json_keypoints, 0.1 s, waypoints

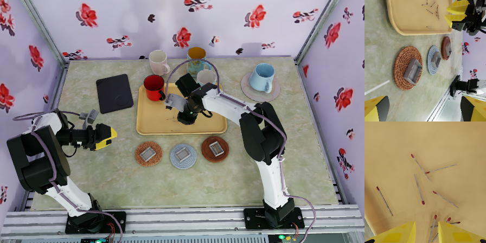R 391 -7 57, 23 27 -94, 91 -40 11, 20. L 269 262 117, 19 -86 -47, -6 -49 87, 68. Camera -158 16 955, 51 -1 -86, -2 -100 0
{"right": {"points": [362.9, -38.8, 169.6, 372.3, 1.2, 55.1, 408.8, -14.8, 59.5]}, "left": {"points": [245.5, 365.1, 173.1, 266.1, 240.3, 154.7, 271.5, 283.3, 78.4]}}

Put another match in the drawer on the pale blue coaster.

{"right": {"points": [379.6, -15.8, 172.3, 372.4, 13.9, 54.5, 411.8, 5.0, 56.8]}, "left": {"points": [244.6, 365.1, 171.4, 265.6, 240.3, 154.3, 270.8, 282.4, 77.6]}}
